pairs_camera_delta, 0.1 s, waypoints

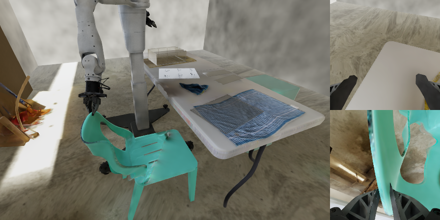R -374 21 801, -2 100 -7, 99 1 -17, 15. L -125 -901 1694, 60 15 79, 70 38 -61, 82. Camera 471, 0 -84 -55

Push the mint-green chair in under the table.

R: position x=-6 y=-5 z=+11 rotation rx=+0.3 ry=+1.0 rz=+0.7 grip=-15 | L: position x=+0 y=+0 z=-1 rotation rx=+0.0 ry=+0.1 rz=+0.0
